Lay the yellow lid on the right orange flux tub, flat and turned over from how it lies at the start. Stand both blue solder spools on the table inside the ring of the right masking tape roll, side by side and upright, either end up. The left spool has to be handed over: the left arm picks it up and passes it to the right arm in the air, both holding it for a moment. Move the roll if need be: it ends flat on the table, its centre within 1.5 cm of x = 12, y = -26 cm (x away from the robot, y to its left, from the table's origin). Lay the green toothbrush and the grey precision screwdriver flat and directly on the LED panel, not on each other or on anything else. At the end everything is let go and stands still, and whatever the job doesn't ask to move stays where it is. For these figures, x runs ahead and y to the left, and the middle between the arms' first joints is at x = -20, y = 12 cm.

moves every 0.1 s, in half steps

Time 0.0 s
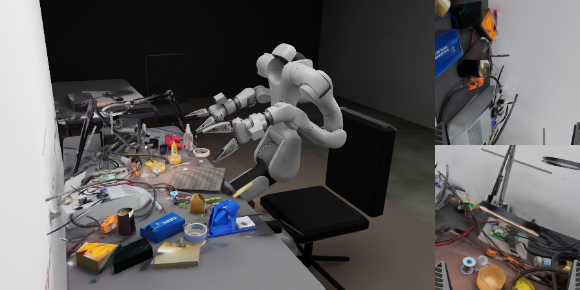C520 R463651741414535463452466581119e625617774 L490634615411531467470405491119e635646670

R507512511499500496500 L494512506491510497500
R513522522501498492500 L485524512484520492500
R525542543502496484486 L472548526469536485487e529486389
R535556557502496477486 L462560535456548482487e524478356
R543572571502496471479 L455576543447558477484
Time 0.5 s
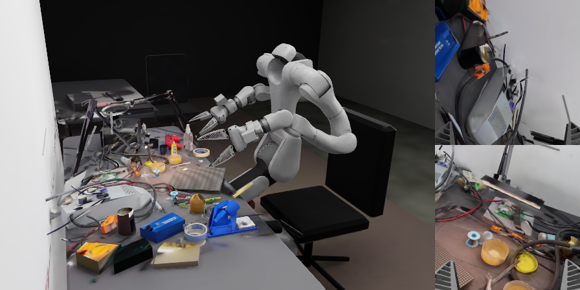C520 R469661750420546461446472579100e625617776 L485645620408535483462411524103e638642647

R549580577501496467486e486512538 L451582546443564475490
R549584582501496467480e479518552 L451582542441568474485
R550582580501494467487 L452582540441566474490
R548582579501494467480 L452578534439564476485
R546580578501494467487 L451576529438564478490e380424361
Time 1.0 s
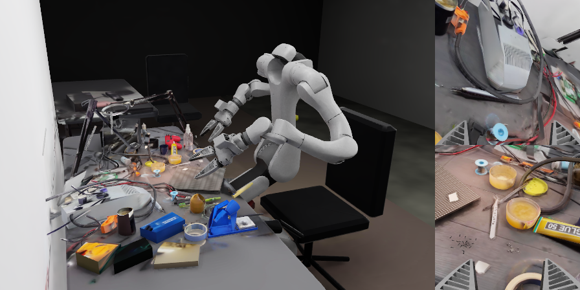C520 R483682772439568460436489576063e620621787 L474667632418555514477445581076e621631610

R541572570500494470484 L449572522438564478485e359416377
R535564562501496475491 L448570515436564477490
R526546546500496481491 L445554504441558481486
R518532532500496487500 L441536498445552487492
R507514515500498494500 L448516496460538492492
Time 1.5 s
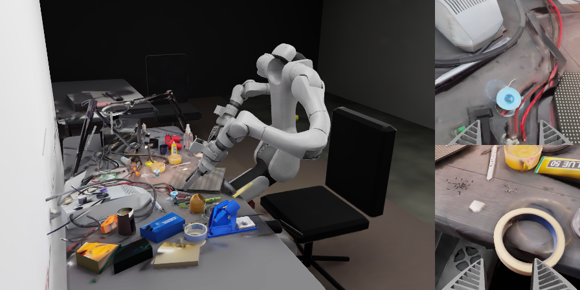C520 R490695785454578458433500574045e613622799 L465687639441579520520491597053e586617592

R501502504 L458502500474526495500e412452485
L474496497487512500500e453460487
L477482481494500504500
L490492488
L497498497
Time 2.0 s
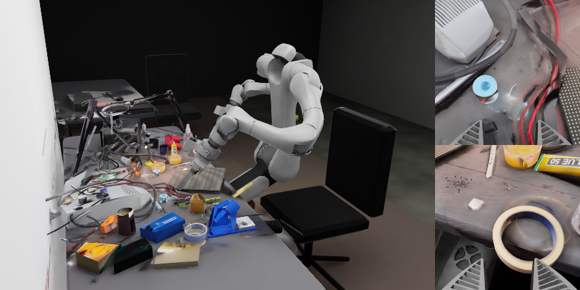C520 R490695785454579458433500574045e613623799 L461688639444581518528499596049e576612590

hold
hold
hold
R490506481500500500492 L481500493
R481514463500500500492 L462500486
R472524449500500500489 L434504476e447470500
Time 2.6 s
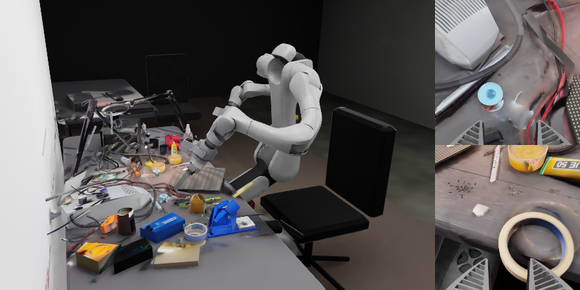C520 R488697780455579458433501574035e611625800 L457689638445581518528498596049e573612591

R463532448502500501493 L415506469e431462503
R467532462 L415510471
R471532479 L432530493
R485522495 L461540509
R493508502 L471532509
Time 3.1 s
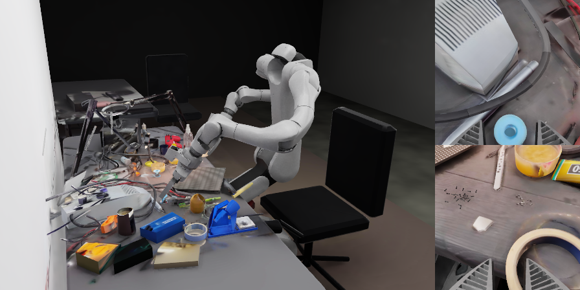C520 R483703772455578458433501574029e605630799 L442696635444581518528498596049e561609594

R499504504502500501470 L483516505500500500490e483494505
R499504502502500501470 L493504502500502500490e492490499
R499504502502500501490 L495494496
R499504502502500501490 L499498496
R499502502500500500490 L499500496
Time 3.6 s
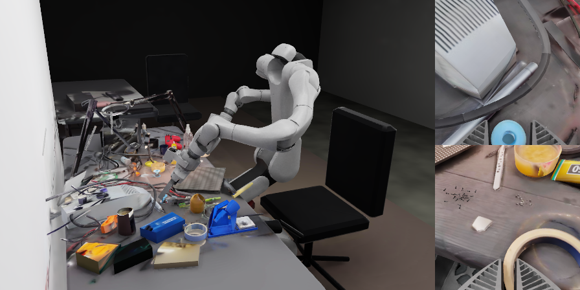C520 R482703772455578458432501574011e605630799 L441698636444581518529498596039e559609594

hold
L499500497497500501482
L500500500500500500482
L500500500500500500489
L500500500500500500489
